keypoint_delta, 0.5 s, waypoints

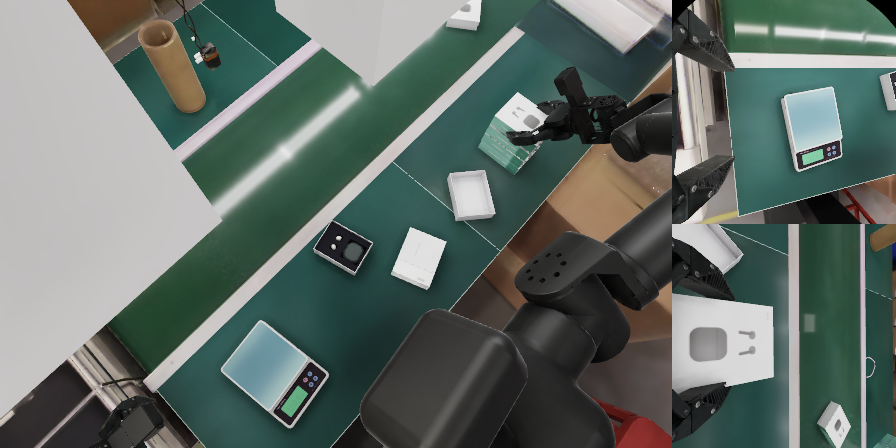R 469 950 628, -47 76 45, 69 0 72, 97. L -317 915 -78, 28 93 25, 65 0 -76, 108. Camera 1075, 0 94 34, 100 0 0

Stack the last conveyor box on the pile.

R503508502493501492507501507 L500500500503500497497500503
